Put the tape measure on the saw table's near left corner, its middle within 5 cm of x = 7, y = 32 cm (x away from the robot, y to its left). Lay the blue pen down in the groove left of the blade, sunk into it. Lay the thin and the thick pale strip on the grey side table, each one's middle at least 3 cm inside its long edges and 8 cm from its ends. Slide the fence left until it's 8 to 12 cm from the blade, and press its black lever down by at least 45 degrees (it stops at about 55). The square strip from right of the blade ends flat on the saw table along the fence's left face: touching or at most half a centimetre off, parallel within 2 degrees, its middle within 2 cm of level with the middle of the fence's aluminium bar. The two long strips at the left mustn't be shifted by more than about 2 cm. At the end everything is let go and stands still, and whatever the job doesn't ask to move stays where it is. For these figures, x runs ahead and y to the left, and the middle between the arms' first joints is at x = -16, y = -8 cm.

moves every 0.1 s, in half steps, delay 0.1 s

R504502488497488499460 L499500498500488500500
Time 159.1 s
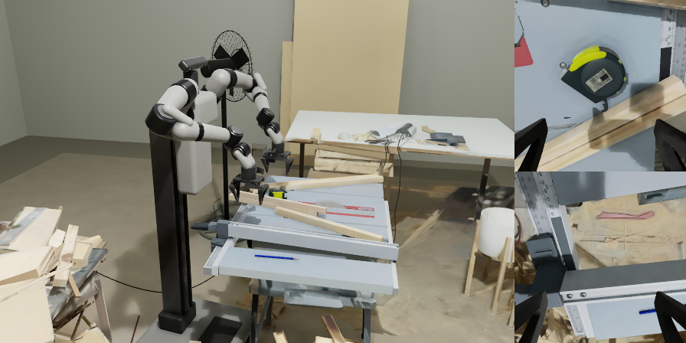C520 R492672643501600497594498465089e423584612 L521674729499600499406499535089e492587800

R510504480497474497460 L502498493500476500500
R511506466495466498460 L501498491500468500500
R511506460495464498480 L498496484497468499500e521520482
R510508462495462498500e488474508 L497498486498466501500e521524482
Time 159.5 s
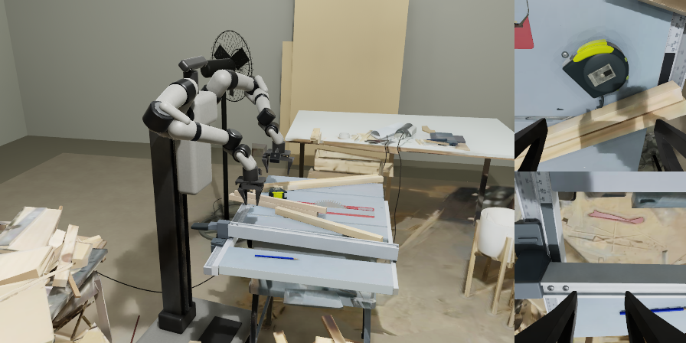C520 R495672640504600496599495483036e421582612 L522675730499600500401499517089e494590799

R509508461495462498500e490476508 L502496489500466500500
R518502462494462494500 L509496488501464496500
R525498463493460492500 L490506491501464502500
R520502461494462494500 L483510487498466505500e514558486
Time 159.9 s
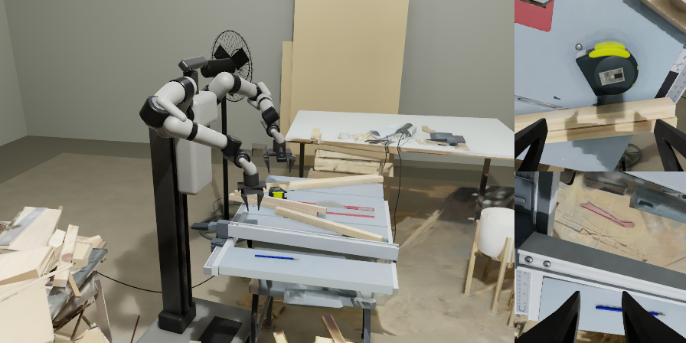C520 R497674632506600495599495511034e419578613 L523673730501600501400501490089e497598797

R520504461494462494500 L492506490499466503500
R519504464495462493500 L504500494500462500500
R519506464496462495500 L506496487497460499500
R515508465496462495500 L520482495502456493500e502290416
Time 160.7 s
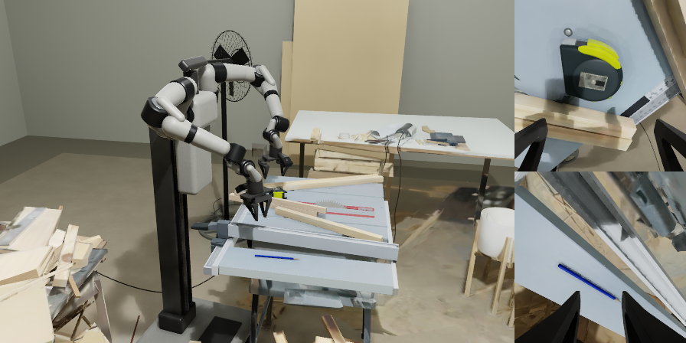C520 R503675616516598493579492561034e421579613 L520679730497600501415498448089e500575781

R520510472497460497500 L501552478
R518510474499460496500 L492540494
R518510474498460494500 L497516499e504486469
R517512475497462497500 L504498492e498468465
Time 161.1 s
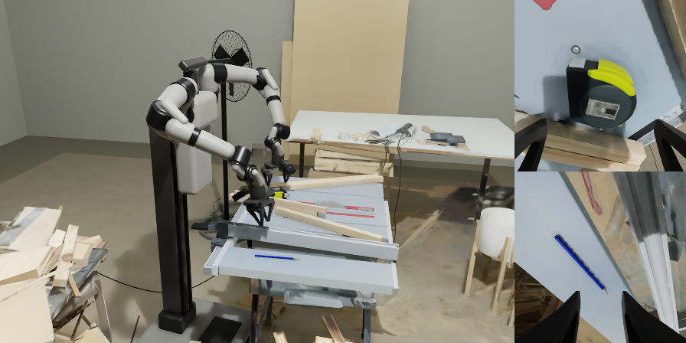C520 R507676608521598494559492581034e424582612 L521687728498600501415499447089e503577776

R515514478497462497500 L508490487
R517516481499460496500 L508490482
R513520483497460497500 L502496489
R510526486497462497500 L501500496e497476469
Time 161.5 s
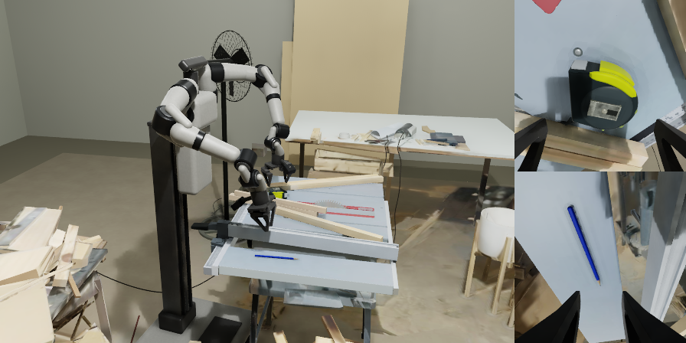C520 R510677601525597497535494594034e428586611 L522686727500600501415500447089e503573772

R509530490499464498500 L499500498e497474467
R507542491500478500500 L505494496
R507548495503492501500 L506496494
R508546504
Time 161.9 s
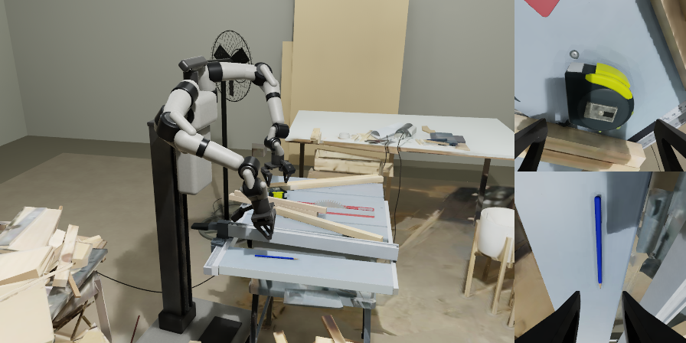C520 R511683597526596499517496599034e432591611 L521686726499600500415500448089e503571769

R508530504 L499502504
R506524506 Le497484480
R506522506 Le497486480
R505522507 L503498497
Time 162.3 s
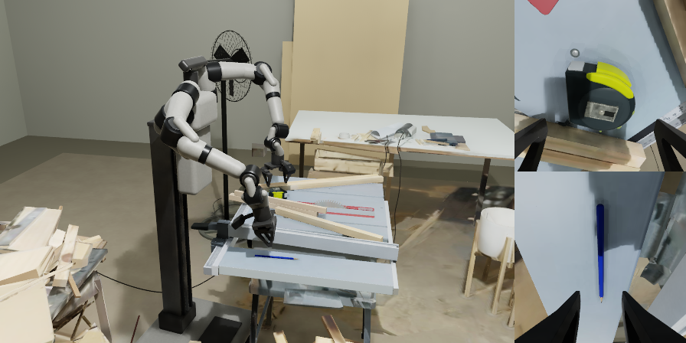C520 R512689596526597500516496599034e434595611 L521686727499600501415500447089e503570768

R503520508
R505516507
R505514507
R505514507
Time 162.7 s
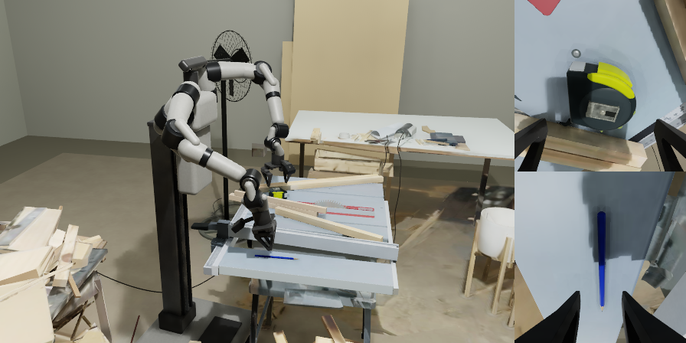C520 R512692596526597500516496599034e435597611 L521686727500600501415500448089e502569767

R505514507
R505512507
R505508507 L499502504
R505504507 L499500503
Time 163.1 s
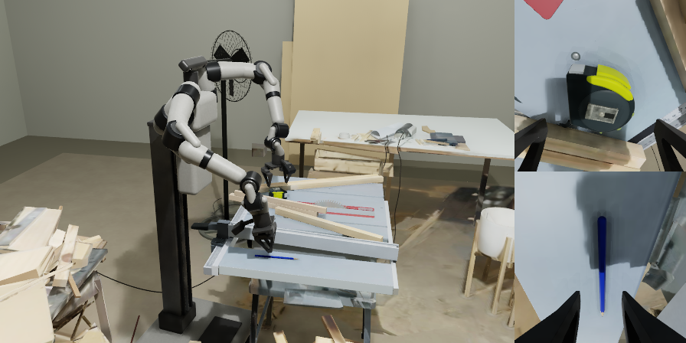C520 R512694596526597500516496599034e435598612 L522686726500600500415500448089e502569766

R505504507
R505502507
R505502507
R502502506
R501502504
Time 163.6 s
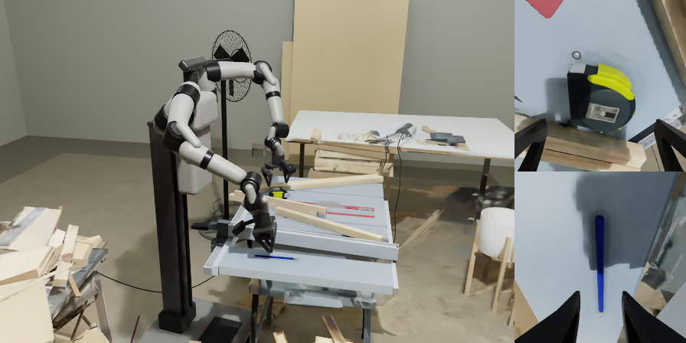C520 R512694597526597501516495599034e436598612 L522686727500600500415500447089e502569766

hold
hold
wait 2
R501520502 L500520500
R501536502 L498534501502502499500
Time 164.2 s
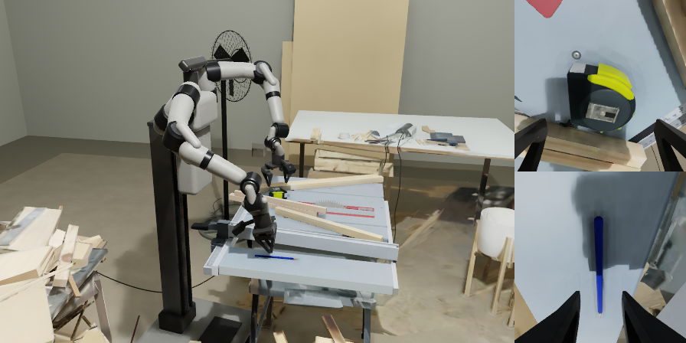C520 R513695597526596501516495599034e436599612 L522686726500600500415500447089e503569766

R497534503 L496532501
R494522502 L494530502
R499510498 L503528501
R501508497 L501528502500504500500
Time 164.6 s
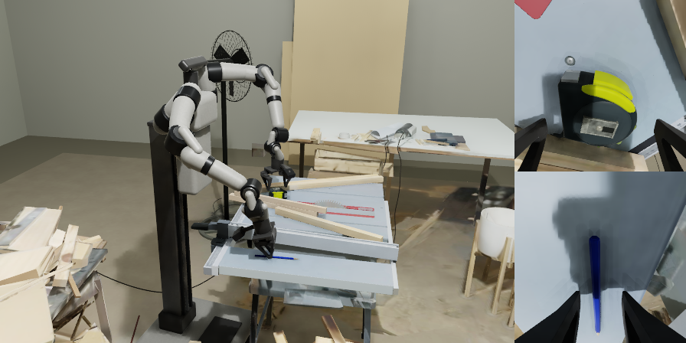C520 R512700597526597501515495599034e437602612 L521692726499600500415499447089e504572765

R501506497 L499524503
R497506499 L500520500
R497504499 L497516499
R499504498 L498514501
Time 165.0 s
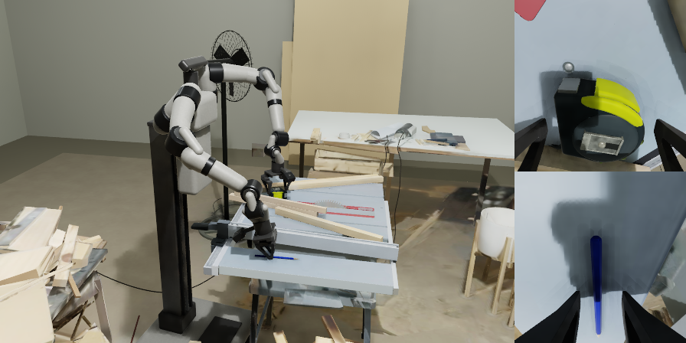C520 R513701597526596501515495599034e437603612 L521695726499600500414500448089e506575764

R499506498 L501514502
R497508499 L501514502
R497510499 L499516503502504499500
R497510499 L499512503
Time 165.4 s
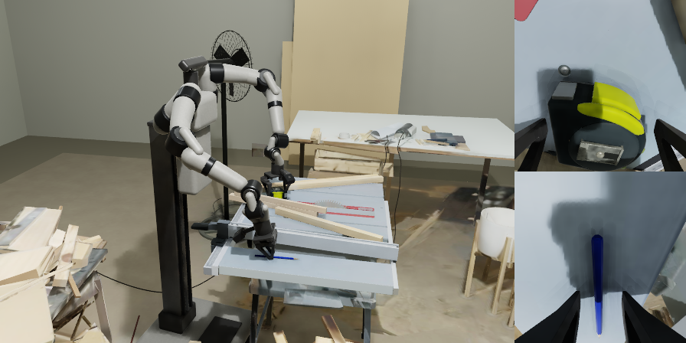C520 R513701597527596501515495599034e438603612 L521698726499600500414499448089e506577763

R496510499498500501465 L500506500500502500460
R494510502498500501465 L500504500499502498460
R493508505501500502479 L503504501499502498460
R495508504501500502495 L503502501499502498460
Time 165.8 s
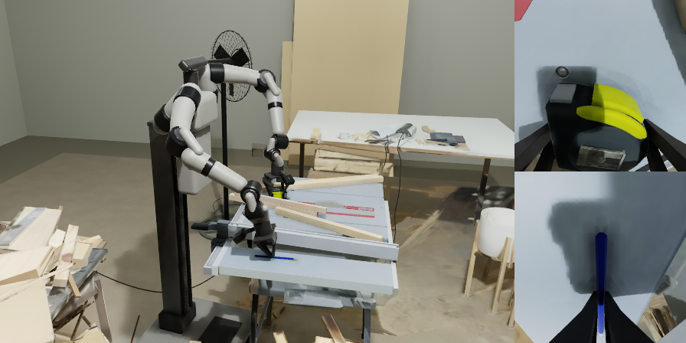C520 R513701596527596500515495599005e438603612 L521698726499600501414500449069e507578763

R495506504501500502495 L503502501499502498460
R496506506501500502495 L503504501499502498460
R495506504 L503504501
R495506504 L503502501
R495506504
R495506504 L503504501
R495506504 L503504501
R495506504 L503504501
R495506504
R495506504
R495482504 L503480501
R495458504 L503456501
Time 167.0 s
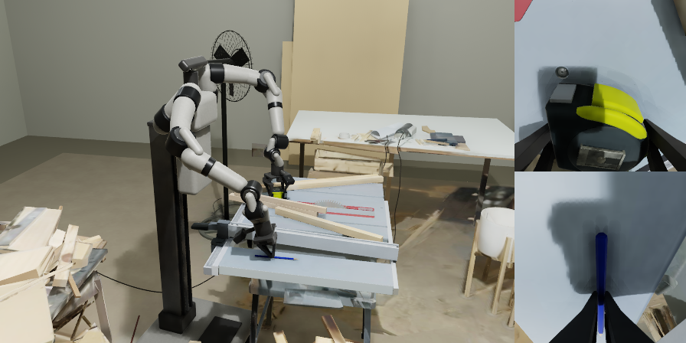C520 R513701597527596501515495599005e437602612 L521698726499600501414500449069e506577763

R497432497 L505438513
R503414478 L509434526502504499490
R505410485495502498495 L507456550502506499490
R504418501 L508478569501510497490
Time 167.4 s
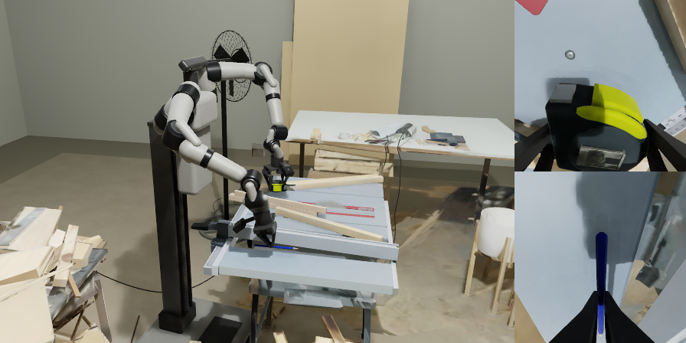C520 R513691599527596502515494599005e435596612 L521688728499600500412499452069e502569767

R511438524 L505494581502508499490
R519450540 L507494574499508498490e471498568
R520472557 L510492569499510496490e469504573
R521486560 L505496575500506500490
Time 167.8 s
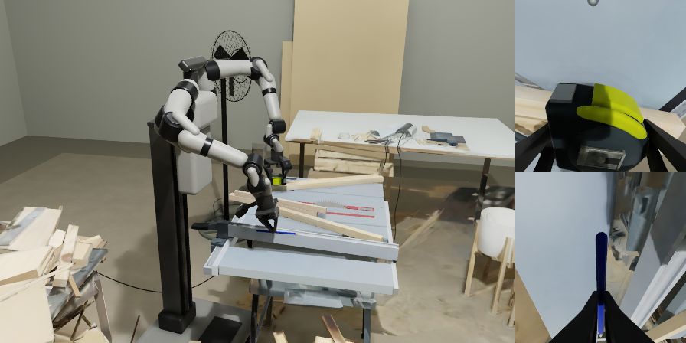C520 R515681605527596501515494599005e434590612 L522686743500600500409501459069e497565776

R525492563500502500495 L498500579503506501490
R527492569 L502498576502508499490
R530488566 L510494571499510496490e458502560
R529488564 L512494570499510496490e455508565
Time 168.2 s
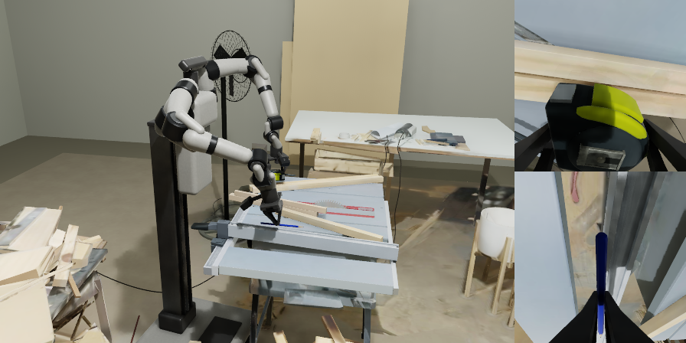C520 R519681619525597502516494598005e436590612 L521687758499600501407500464069e490564785

R529490564 L505498579500506500490
R528490566 L497500582503508501490
R530490568501502497495 L502500576500510500490
R530492568 L515496573501512496490e454506544
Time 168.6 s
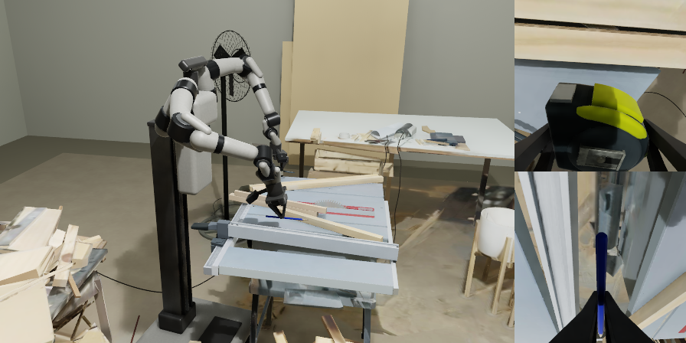C520 R524680632526597502517494598005e440592614 L520687772497600501404498471069e483565794

R528494566 L513510559501510496490e468518541
R526494567 L501528551
R528494566 L489542527
R529494568 L499538509
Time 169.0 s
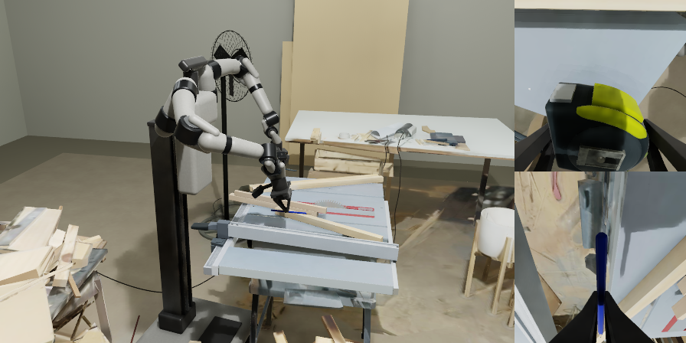C520 R529681646526597502518493598005e446594616 L521690782499600500403499476069e479567800

R527496569 L506530504e513526508
R527496569499500498495 L511522494e510526509
R527496569 L503518503
R526498567502502499495 L496518514
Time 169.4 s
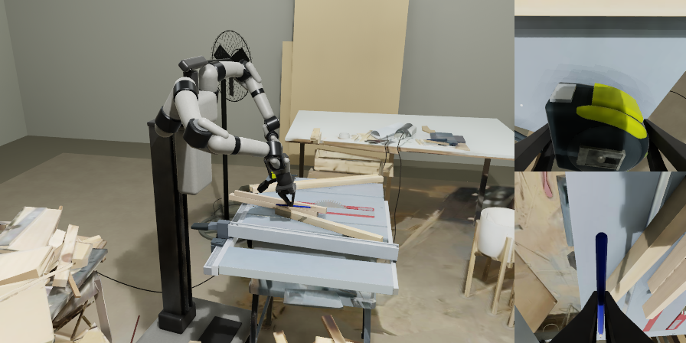C520 R534681660527596502517493598005e453598619 L522696781499600499403499477069e482572800

R524498568 L500510513
R525502563 L509502507
R523502566 L510498505501502497522
R524502568 L510496503501502497522
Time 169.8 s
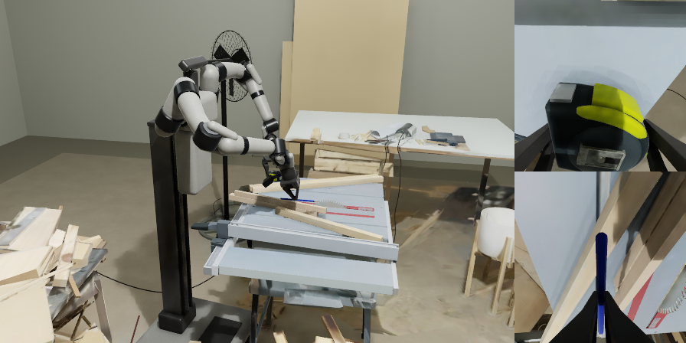C520 R539681674527596503518492598005e460602624 L520698783498600500403498476069e482573800

R523502566 L510496505501502497520
R523504566 L510496503
R522506567500502500495 L508474499499508496500e474490516
R522506569 L504452501495514498500e454476521
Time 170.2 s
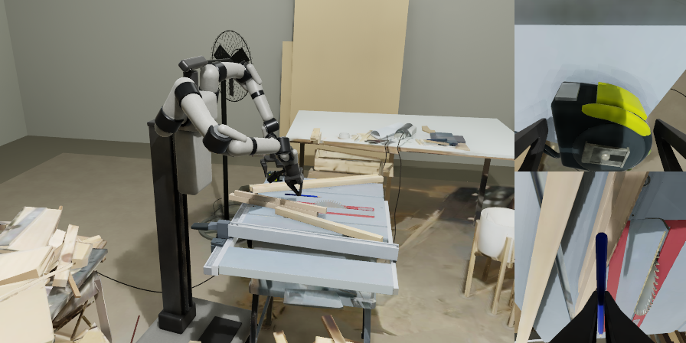C520 R544682688527596503518492598005e467606631 L522697783499600500402499478089e481572801

R522508569 L496438508494516500500
R523508566 L494434513492518501500
R523508566500502500495 L501432521491520499500
R525510565 L501434525491522499500
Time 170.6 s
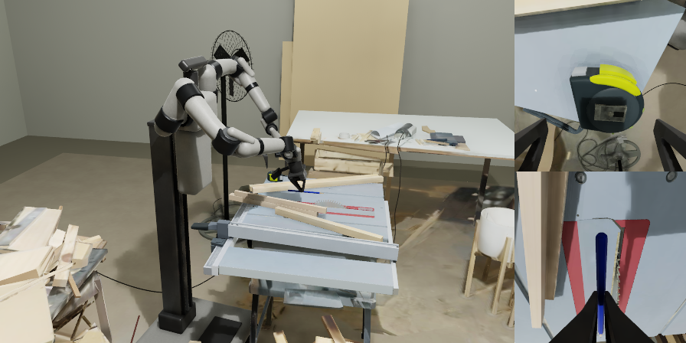C520 R548684702526596504519491598005e474610640 L523685784500600495400499491089e471567804

R527512565 L498444543492520501500
R527510565 L499452551492520501500
R527510565499502498495 L501458563494518500500
R527510565 L499460562492518501500
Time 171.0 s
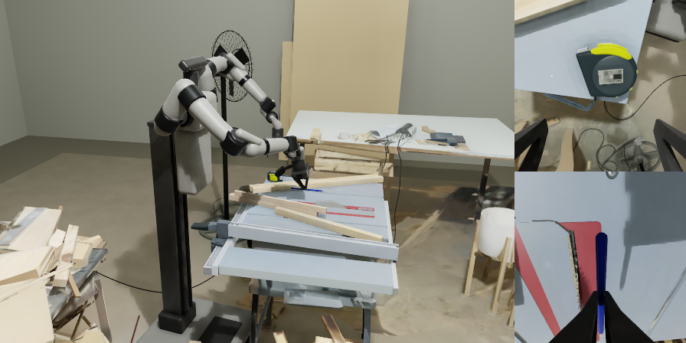C520 R552687715526596504520491598005e480614651 L524674790499599488400499508089e459564807

R527512565 L499462558492518501500
R527510565 L504464554494516500500
R519500542 L503478531497510499500
R517498536 L498494513
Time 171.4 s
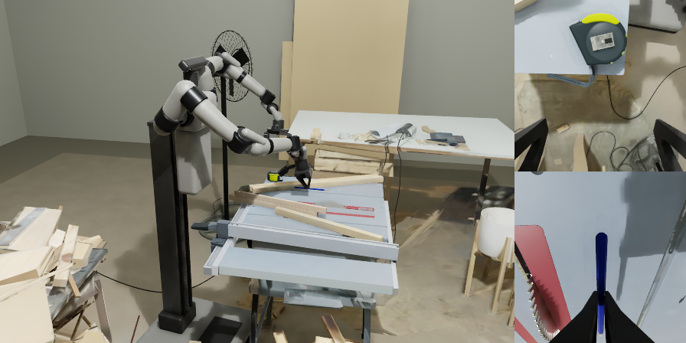C520 R556691727526597502520492598005e484616664 L524667801497599484402500519089e454563808

R520504533 L494502500
R518508534501500497495 L495502498
R511498532 L495502498
R512498523 L496502499
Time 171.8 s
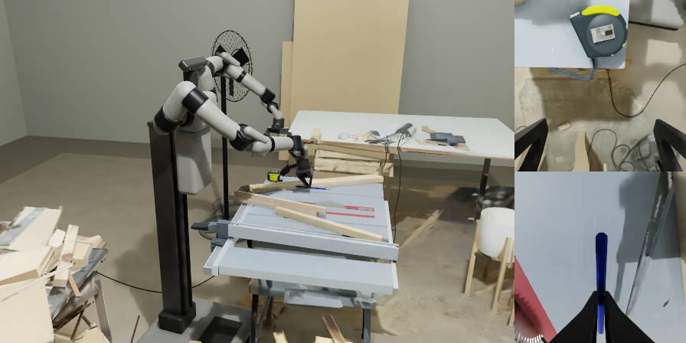C520 R558692734527596503520491598005e485616672 L524667802497599484402500519089e454563808

R513504512
R510506511
R509502514
R510500509
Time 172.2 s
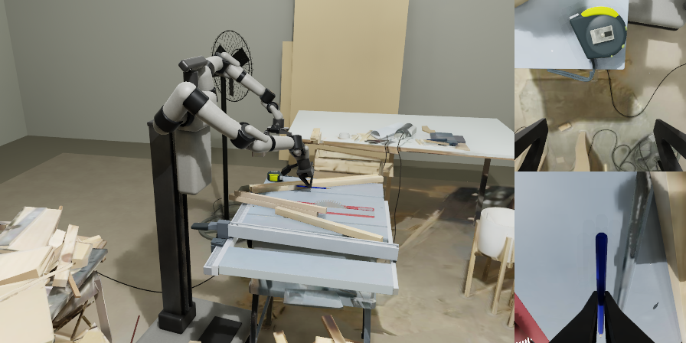C520 R559694737527596503520491598005e486616677 L524667802497599484402500520089e454563808

R507500508
R508500506
R508502506
R508500506
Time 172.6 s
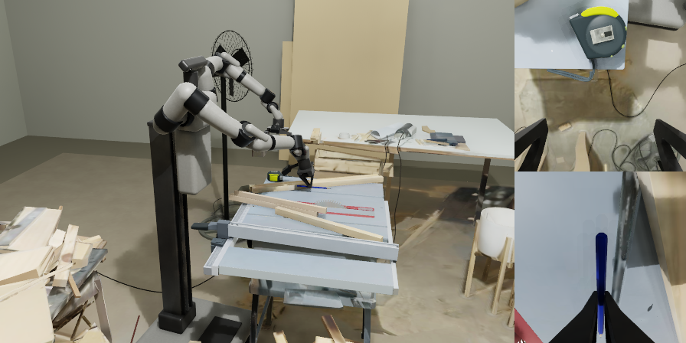C520 R560694740527596503520491598005e486615681 L524667802497599484402500520089e454563808

R505498502
R506496498
R507498495
R505498496
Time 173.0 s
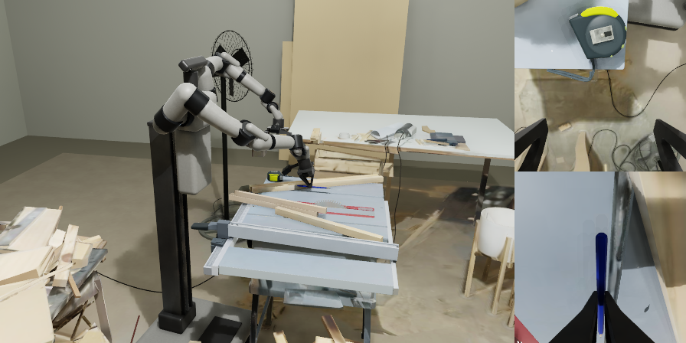C520 R560695741527596503520491598005e486615682 L524667802497599484402500520089e454563808

R505498496
R504498494
R503498497
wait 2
R505508507
R505518513
R501520521
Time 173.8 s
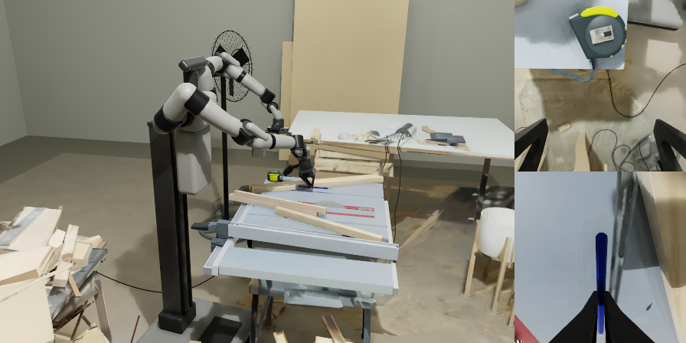C520 R562696740528596503521491597005e487614684 L524667802497599484402500520089e454563808

R495510523
R496508518e497514510
R498512511e497520503
R494518506
